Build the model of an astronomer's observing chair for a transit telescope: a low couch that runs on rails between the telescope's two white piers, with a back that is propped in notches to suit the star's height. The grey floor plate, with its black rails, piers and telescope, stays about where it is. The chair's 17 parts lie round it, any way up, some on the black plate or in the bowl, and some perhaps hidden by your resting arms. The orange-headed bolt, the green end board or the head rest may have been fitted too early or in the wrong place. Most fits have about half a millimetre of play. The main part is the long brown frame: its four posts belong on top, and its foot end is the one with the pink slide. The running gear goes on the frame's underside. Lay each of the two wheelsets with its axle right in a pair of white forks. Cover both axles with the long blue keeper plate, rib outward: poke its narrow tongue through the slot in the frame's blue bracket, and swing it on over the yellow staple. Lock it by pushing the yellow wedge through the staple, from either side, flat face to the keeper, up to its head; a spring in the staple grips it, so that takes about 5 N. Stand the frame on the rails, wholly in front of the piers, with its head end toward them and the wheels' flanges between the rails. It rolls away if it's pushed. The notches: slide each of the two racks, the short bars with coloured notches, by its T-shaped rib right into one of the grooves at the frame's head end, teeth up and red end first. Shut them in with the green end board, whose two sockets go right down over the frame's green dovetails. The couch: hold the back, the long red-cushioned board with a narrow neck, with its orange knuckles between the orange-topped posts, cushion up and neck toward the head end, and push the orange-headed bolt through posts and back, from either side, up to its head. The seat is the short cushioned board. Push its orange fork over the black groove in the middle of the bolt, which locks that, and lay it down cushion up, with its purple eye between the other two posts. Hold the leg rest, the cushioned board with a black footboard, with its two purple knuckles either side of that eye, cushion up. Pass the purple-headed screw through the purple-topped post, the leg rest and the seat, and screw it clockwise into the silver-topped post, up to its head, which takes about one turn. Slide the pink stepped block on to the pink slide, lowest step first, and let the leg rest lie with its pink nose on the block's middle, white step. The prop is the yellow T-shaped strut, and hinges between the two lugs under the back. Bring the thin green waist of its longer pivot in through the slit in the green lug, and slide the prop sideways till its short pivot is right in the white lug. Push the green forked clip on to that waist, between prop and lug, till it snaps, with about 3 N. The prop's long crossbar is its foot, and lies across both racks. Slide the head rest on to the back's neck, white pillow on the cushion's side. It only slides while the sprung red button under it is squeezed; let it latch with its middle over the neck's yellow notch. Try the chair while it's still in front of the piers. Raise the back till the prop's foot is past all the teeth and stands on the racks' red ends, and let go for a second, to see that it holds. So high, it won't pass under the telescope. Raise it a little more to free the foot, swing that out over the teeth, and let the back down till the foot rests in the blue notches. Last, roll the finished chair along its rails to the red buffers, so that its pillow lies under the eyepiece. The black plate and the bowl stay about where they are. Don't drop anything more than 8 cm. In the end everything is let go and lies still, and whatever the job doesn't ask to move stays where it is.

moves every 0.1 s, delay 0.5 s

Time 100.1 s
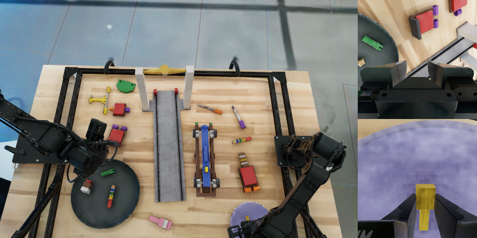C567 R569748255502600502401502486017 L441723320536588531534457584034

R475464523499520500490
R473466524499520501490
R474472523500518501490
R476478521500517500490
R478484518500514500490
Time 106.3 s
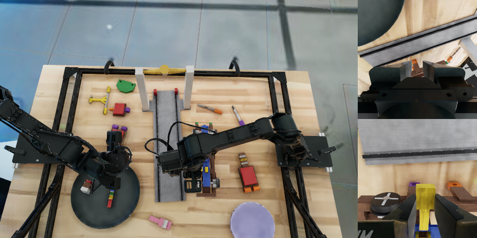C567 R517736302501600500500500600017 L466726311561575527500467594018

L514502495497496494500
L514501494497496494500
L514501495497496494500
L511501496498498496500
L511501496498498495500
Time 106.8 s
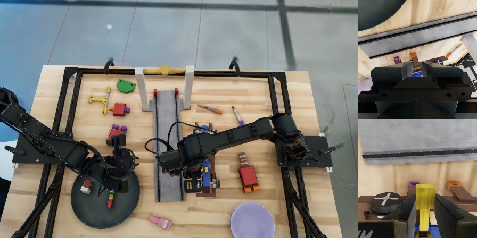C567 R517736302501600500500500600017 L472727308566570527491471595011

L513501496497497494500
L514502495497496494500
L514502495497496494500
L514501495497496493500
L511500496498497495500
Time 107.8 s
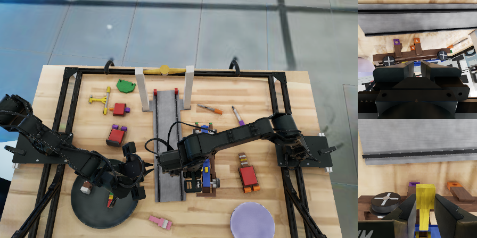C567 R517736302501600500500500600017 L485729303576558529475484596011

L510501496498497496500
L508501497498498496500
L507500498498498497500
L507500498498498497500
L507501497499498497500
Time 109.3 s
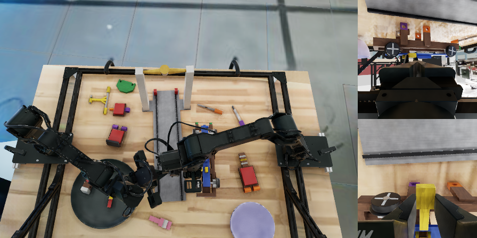C567 R517736302501600500500500600017 L496730298582547533464498593000

L505501498
L504500498499499498500
hold
hold
hold
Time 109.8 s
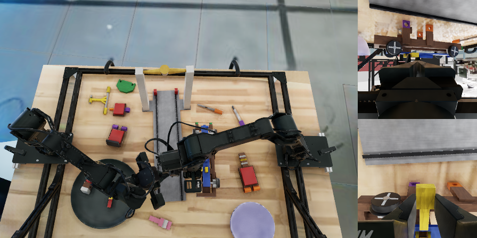C567 R517736302501600500500500600017 L499730298583544534462500592000

hold
R503501500
R505502500500501499490
R505502500
R502500500
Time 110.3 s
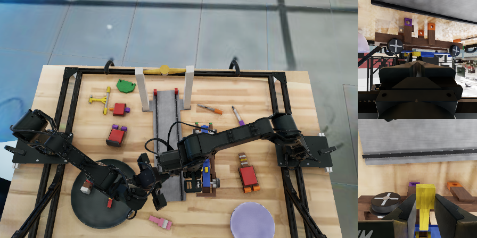C567 R517736302501600500500500600017 L500730297583543535461502592000

hold
R502500500
R503500500
R505501500
R505501500
R503501500
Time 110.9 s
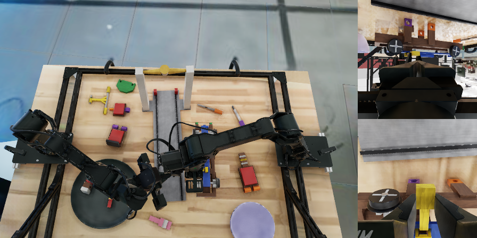C567 R519736302502600500501500600017 L500730297583543535461502592000

hold
hold
hold
R502500500
R503500500500498499490
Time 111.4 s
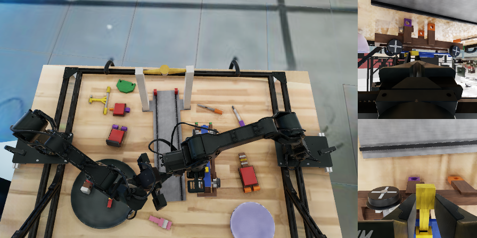C567 R521736302502600500501500600017 L500730297583543535461502592000

R502501499
hold
R503500500
R505500500
R506500500
R506501500
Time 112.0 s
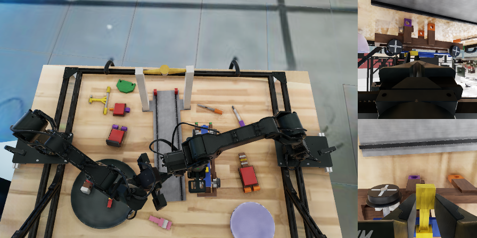C567 R521736302502600500500500600017 L500730297583543535461502592000

R505500500
R506501500
R505501500
R502501500
hold
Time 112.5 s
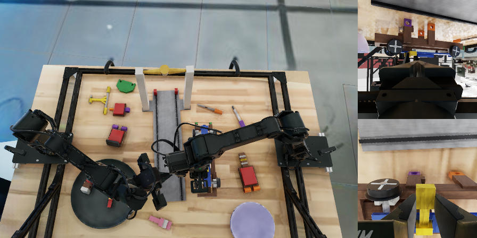C567 R523736302502600500499500600017 L500730297583543535461502592000

hold
hold
hold
hold
R501500499500500500514
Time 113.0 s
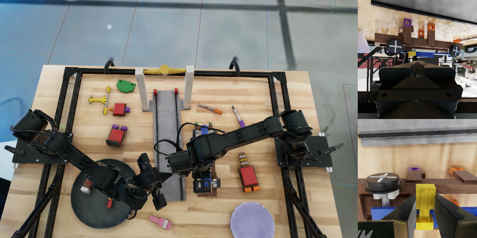C567 R525736302502600500499500600017 L500730297583543535461502592000

R500500500500500500513
R500500500500500500511
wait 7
R500487500
R500474500
R500469500499505499500
R500470499499510499500
R499476499498516498500
R500483500497518497500
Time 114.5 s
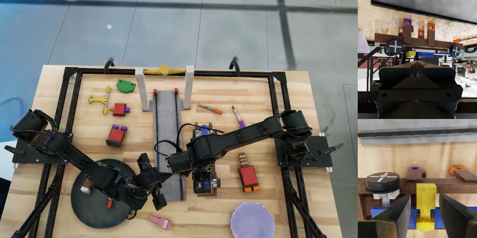C567 R524735302502600500499500600029 L500730297583543535461502592000

R501490501497519497507
R502494503497519497507
R503500505497519497510
R504503506497519497507
R505506507497519497511
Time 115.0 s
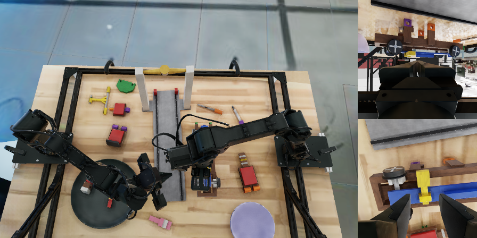C567 R524722301504600497518502598029 L500730297583543535461502592000

R504507507497519497508
R505508508497519497511
R506509509498520497507
R506509509498520498511
R505509509497519498508
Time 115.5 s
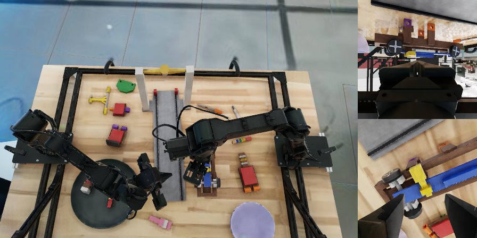C567 R526721304506599491549504587044 L500730297583543535461502592000

R505510509497519497511
R505509508497519497507
R505509507497519497511
R504509507497519498508
R504510505497519497509
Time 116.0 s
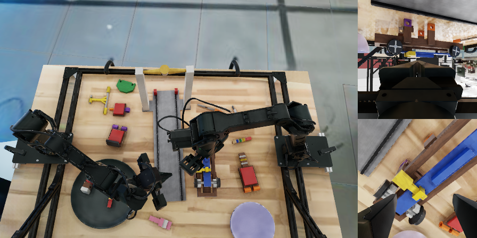C567 R528725308506599485576505565060 L500730297583543535461502592000

R503510504497519497505
R502512501497519497500
R501512499497518498500
R501509499498512498500
R500507499499508499500
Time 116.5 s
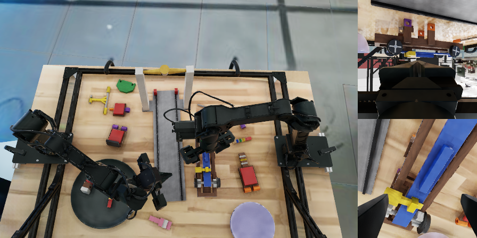C567 R530730313504598479593503536075 L500730297583543535461502592000

R499506498499506499500
R500507498499506499500
R499505497499505500500
R500505497500504499500
R500505498500504499500
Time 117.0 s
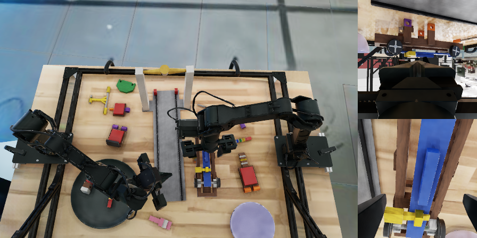C567 R531734313502597476599501513078 L500730297583543535461502592000

R500505498499505499500
R500505499499504499500
R500503499
hold
hold
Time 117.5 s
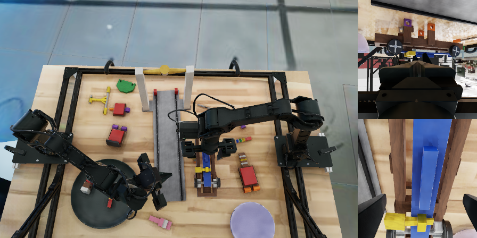C567 R530737311500597475600500504078 L500730297583543535461502592000

hold
hold
L505502502
L511504504
L514505504
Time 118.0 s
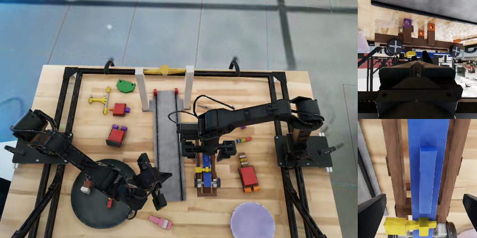C567 R530738311500597474600500500078 L500730297583543535461502592000

L513505504
L512505505500499500500
L508504503
L508504502
L508503503
L509503502
L508503503
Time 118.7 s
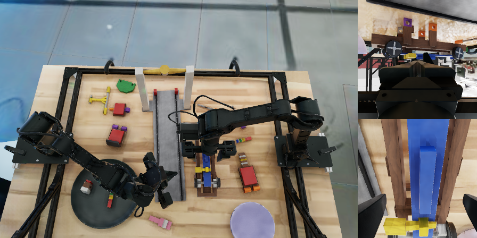C567 R530738311500597474600500500078 L506733299583543535460502592000

L507503502
L506503502
L506503502
L505502502
L505502501
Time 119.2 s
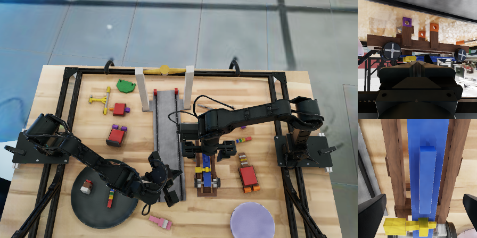C567 R530738311500597474600500500078 L510734300583543535460502591000

L505502501
L505501501
L504502500500499500500
L504502501
L505501502
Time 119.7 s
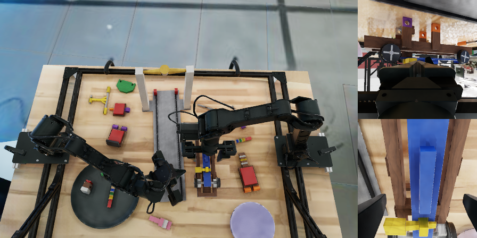C567 R530738311500597474600500500078 L512735301583543535460502591000

L504502502
L504503502
L504502501
L504502500
L502501500
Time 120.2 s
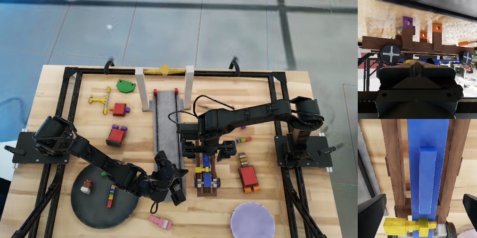C567 R530738311500597474600500500078 L515736302582543536459502591000

hold
hold
hold
hold
hold
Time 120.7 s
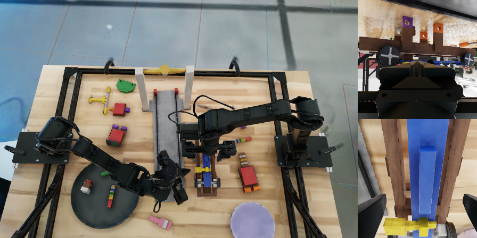C567 R530738311500597474600500500078 L516737302582543536459502591000

hold
R499506498
R499511496
R500513497
R500508498
R499506499
R500506498
R500506498
R501505498
R500505499
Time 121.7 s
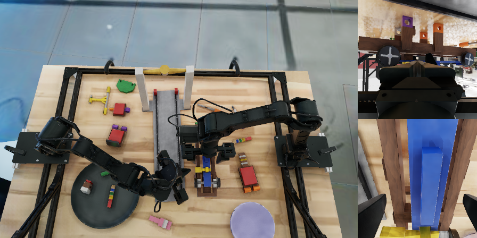C567 R530742310500597474600500500078 L516737302582543536459502591000

R501506499
R500505498
R500503499
R500502500500499500460
R501501501501500500460
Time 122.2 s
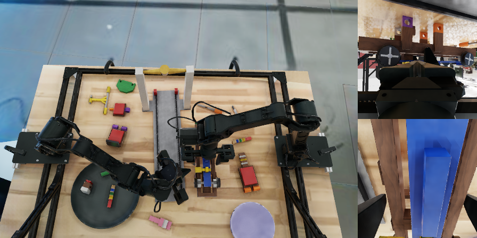C567 R530745309500597474600500500078 L516737302582543536459502591000

R501500501501500500460
R500500499500500500460
R500500500500500500460
hold
hold
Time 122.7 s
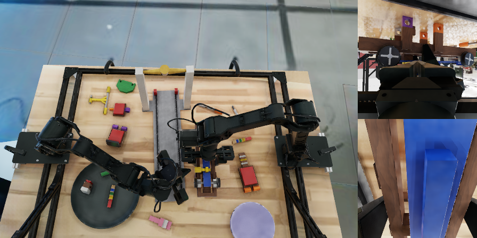C567 R530746309500597474600500500068 L516737302582543536459502591000

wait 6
L504500501
L507499500
L508499500
L506498499
L506499500
L506499500
L505499501
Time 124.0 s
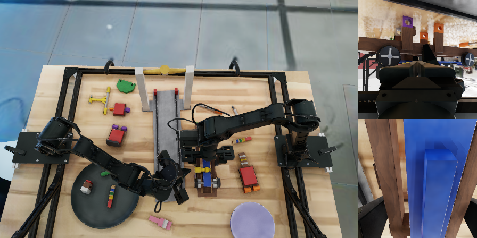C567 R530746309500597474600500500068 L518737303582544536459502591000

L505499499
L505498499
L505500500
L505499500
L505499500
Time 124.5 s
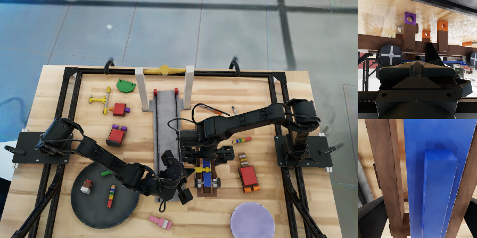C567 R530746309500597474600500500068 L521737303582544536459502591000

L505499501
L506498500
L506498500
L505499500
L504497500
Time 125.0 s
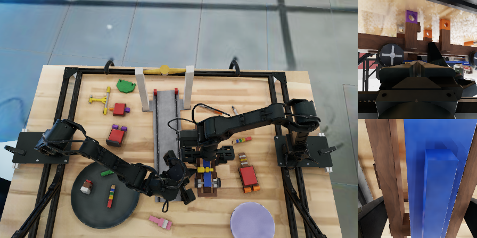C567 R530746309500597474600500500068 L522737302582544536459502591000

L502498500
hold
L502497500
L502497500
L502498500
